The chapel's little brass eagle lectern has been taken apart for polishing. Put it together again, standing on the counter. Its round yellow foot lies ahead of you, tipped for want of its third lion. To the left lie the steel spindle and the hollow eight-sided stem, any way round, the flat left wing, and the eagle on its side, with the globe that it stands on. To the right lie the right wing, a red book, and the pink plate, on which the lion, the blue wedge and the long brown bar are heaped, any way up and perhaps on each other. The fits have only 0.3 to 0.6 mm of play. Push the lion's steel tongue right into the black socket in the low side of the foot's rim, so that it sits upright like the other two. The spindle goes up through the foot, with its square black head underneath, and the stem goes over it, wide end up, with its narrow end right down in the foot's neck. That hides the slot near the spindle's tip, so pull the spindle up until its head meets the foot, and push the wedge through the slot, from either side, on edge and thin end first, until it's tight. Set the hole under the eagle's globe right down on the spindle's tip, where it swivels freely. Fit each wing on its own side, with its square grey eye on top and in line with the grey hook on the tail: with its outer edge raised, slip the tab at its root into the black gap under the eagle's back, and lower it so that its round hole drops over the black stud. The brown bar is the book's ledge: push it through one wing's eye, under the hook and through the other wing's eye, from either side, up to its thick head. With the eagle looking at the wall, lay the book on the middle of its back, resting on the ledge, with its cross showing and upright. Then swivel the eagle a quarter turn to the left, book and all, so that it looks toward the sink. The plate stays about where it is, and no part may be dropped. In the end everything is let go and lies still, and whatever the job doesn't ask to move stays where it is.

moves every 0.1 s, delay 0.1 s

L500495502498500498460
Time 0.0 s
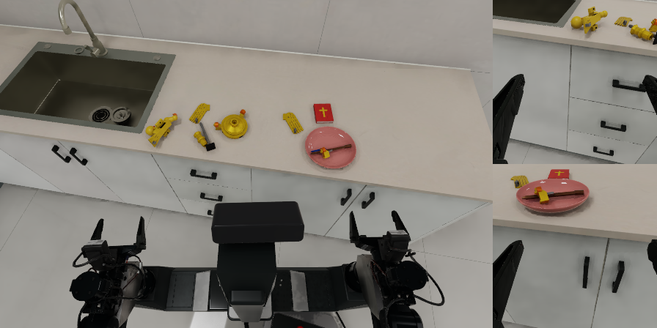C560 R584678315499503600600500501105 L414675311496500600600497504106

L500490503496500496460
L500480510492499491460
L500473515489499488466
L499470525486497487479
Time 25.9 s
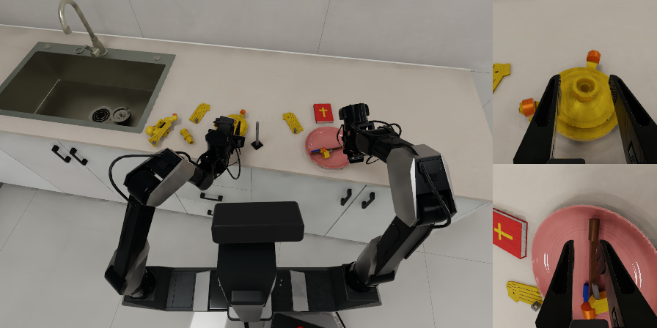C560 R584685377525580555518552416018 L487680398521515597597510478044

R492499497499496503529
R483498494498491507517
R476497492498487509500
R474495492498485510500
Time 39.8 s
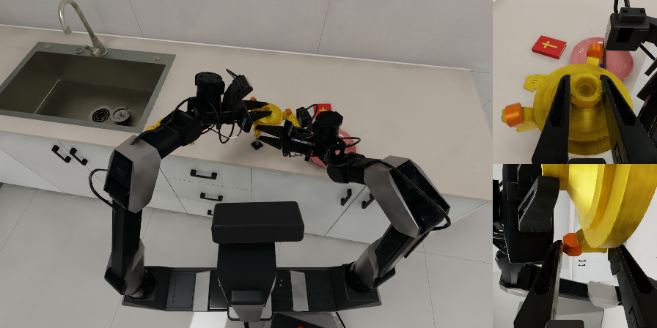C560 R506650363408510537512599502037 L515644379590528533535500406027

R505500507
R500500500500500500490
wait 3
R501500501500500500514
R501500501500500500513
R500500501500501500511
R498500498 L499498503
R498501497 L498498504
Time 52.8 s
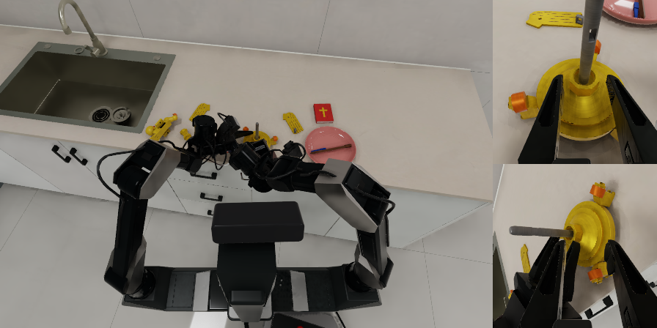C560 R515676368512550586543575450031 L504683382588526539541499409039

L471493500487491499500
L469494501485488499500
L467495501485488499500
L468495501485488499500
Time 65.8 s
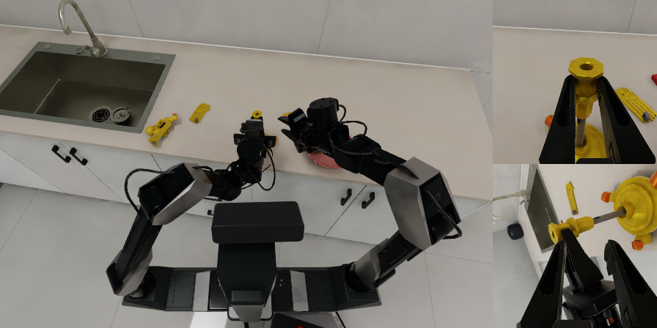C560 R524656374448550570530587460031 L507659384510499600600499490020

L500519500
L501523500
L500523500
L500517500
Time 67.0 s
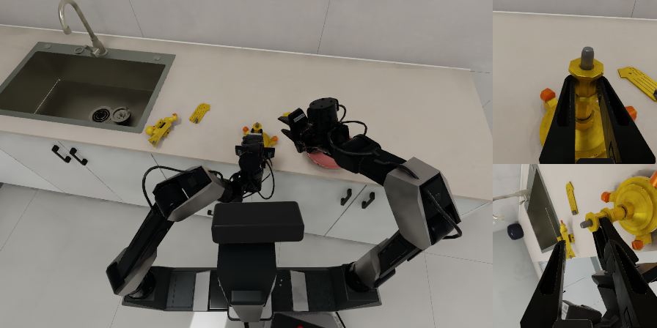C560 R524656374448550570530587460031 L507674383509499600600499491020

L500504501
L500502501
hold
hold
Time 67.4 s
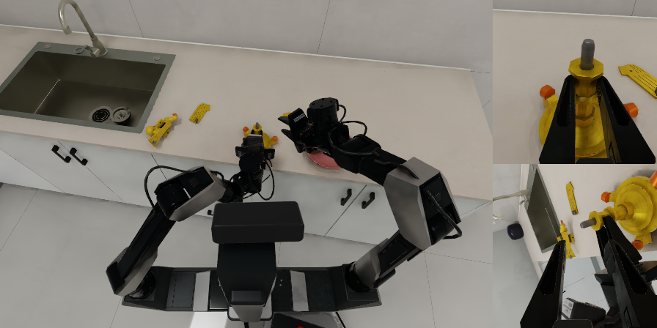C560 R524656374448550570530587460031 L507675383509500600600499491020

hold
R505503500498502499500 L499500500500500500520
R510505501496503497500 L499500500500500500520
R521510502492506493500 L499500500500500500517
R529513503490509491500
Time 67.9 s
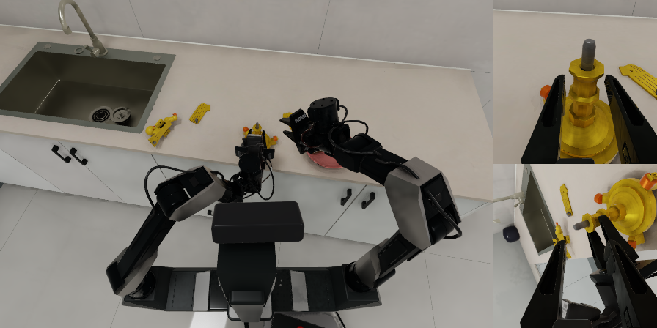C560 R528658374453556568532583455031 L507675384509499600600499491038

R533517504488510489500 L500500496
R534519504486510489500 L499500493
R522513504491507493500 L500500494
R522513504491507493500 L500499488
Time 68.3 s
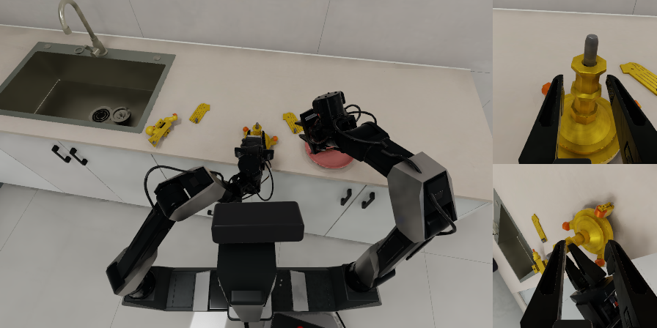C560 R540663375469571564536570439031 L506676383510500600600500490039

R528516503489508490500 L499498482
R522512503492506493500 L500499485
R522513504491507493500 L501499489
R529517503488509490500 L499499491
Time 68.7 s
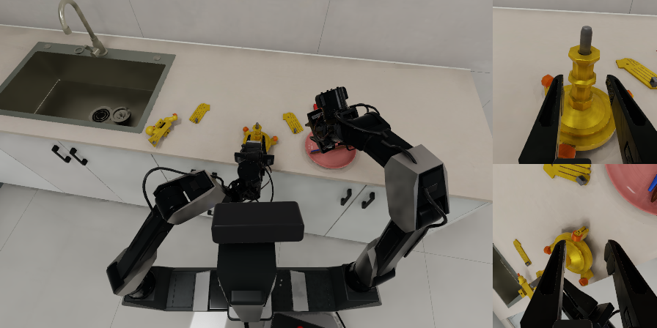C560 R548668375482580557538559428031 L506675378510500599599499490039

R522513504492507493500 L499499493
R522515503491506493500 L501499496
R529517502488508490500 L501499498
R523512503492507492500
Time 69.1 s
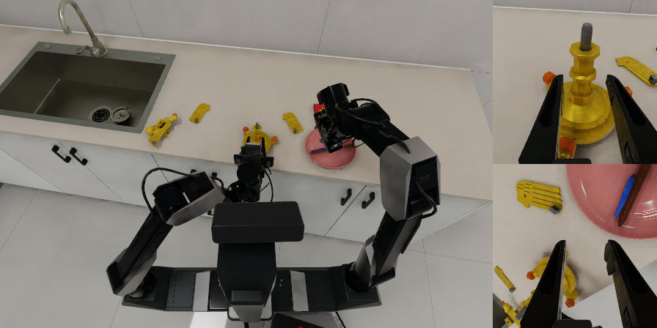C560 R558672376498588547536544418031 L506675377510500600599499490039

R522515504491507493500
R528517502488508491500
R522512503491507493500
R521515503491507493500
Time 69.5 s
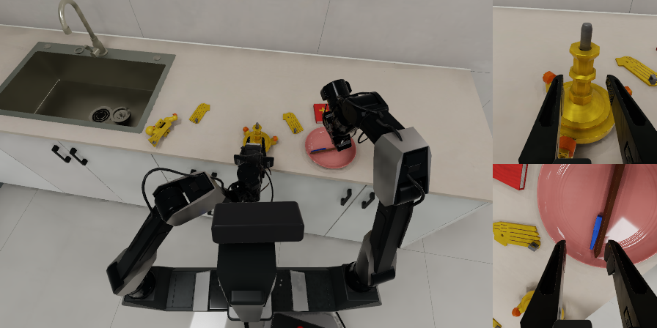C560 R568678377511593535532530410031 L506675376510500600600499490039

R523514502490507492500
R522512503491507492500
R519513503492506494500
R516512502494505495500
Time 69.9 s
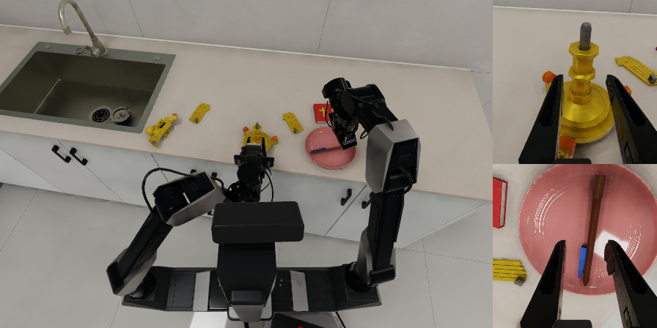C560 R575681378523594524528517406031 L506675376510500600600499490039

R515510502495504495500
R512508501495503496500
R510506501496503496500
R507505501497503497500
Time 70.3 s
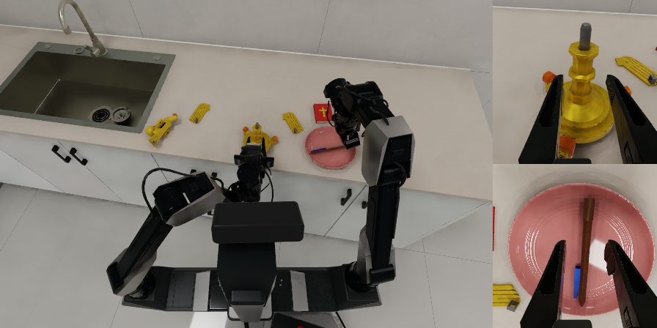C560 R580684378529594517524510404031 L506675376510500600600499490039

R506505501497502498500
R507505501497502497500
R509505501497503497500
R507505501497503498500
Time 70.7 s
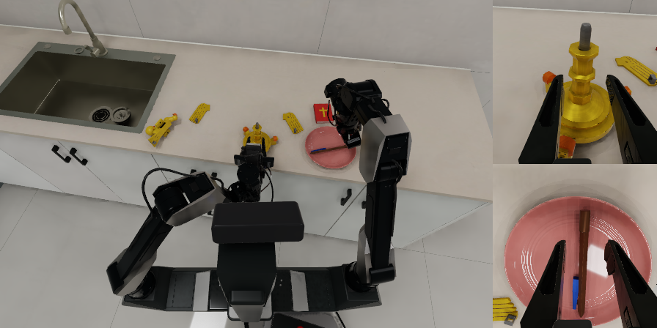C560 R582685378532594513522506403031 L506675376510500600600499490039

R505504501
R502503501
hold
hold
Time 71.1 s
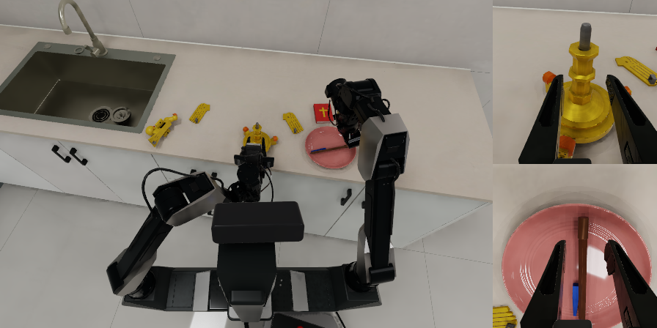C560 R583686378533594512521505402031 L506675376510500600600499490039

hold
hold
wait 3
R501504501
R503508501
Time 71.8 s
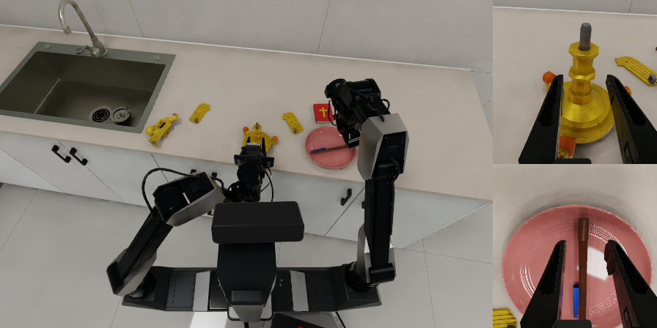C560 R583686379533594511520505402031 L506675376510500600600499490039

R504512501499500499500
R505513501
R504512501
R503508500
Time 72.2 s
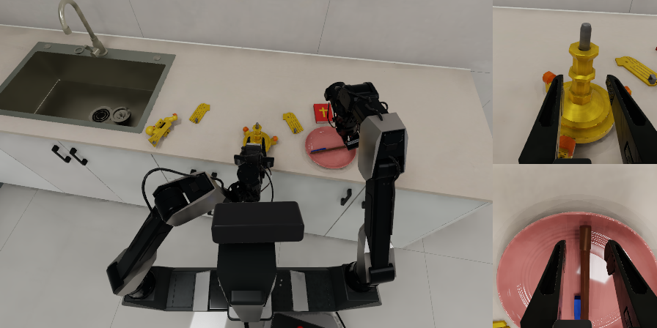C560 R584691379534593510520504402031 L506675376510500600600499490039

R502506499
R502506500
R502507500
R502505500
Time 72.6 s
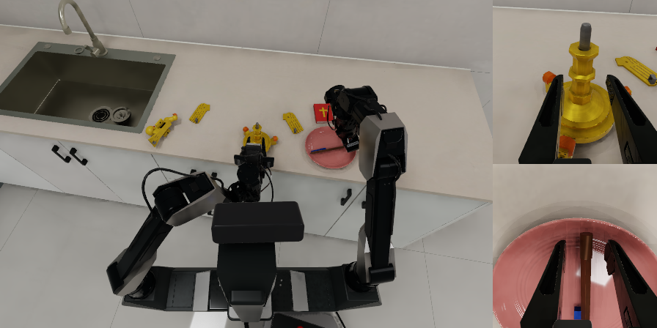C560 R585694379534593510520503402031 L506675376510500600600499490039

R502504500
R502503500
R501502500
hold
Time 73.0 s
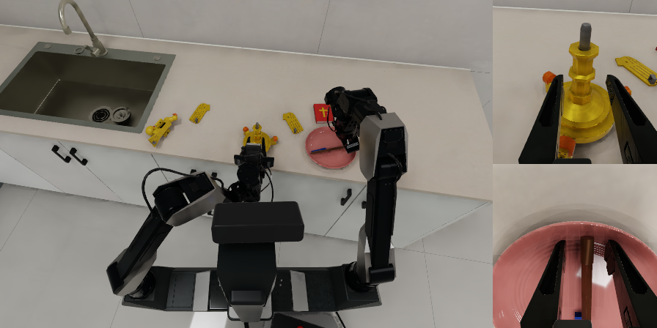C560 R585695380534593511520504402031 L506675376510500600600499490039

R501501499499500500469
R501501499499500500469
R501501500499500500483
R500501500499500500490
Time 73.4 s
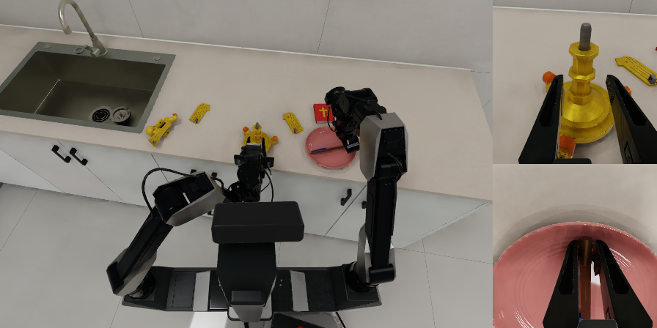C560 R585695380534593510520504402011 L506675376510500600600499490039

R500501500499500500490
R500501500500500500490
hold
hold
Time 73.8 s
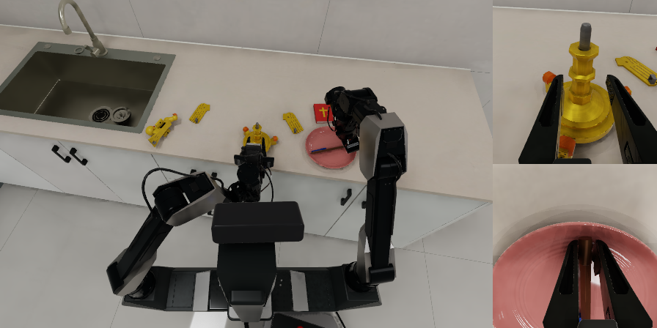C560 R585695380534593510520503402011 L506675376510500600600499490039

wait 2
R500496499
R500492499
R503484498
R507478499
R518480493501499500491
R528484488502498500491
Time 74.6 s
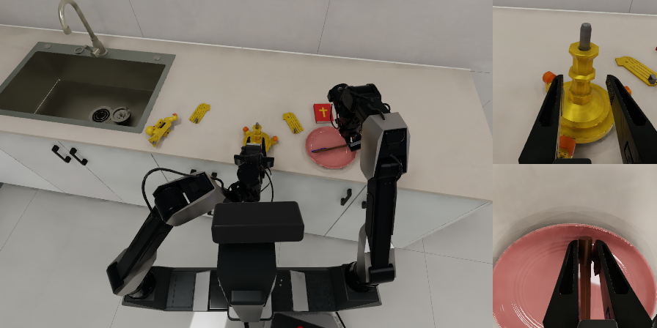C560 R588690378534593509522501402011 L506675376510500600600499490039

R524487488
R525489486
R528492485502498500490
R533493482
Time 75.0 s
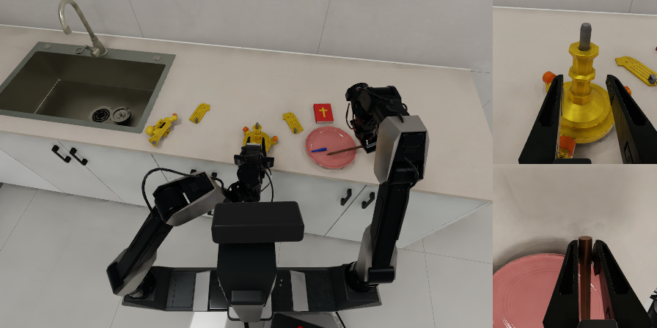C560 R600688373535593509524501403011 L506675376510500600600499490039

R534493482502499501491
R532495483
R527496486
R520503491502500500491
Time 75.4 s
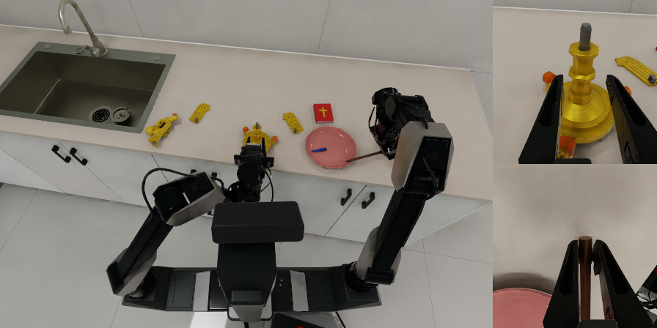C560 R612687367534593510525501403011 L506675376510500600600499490039

R514509496
R509510497
R505509499
R502508501
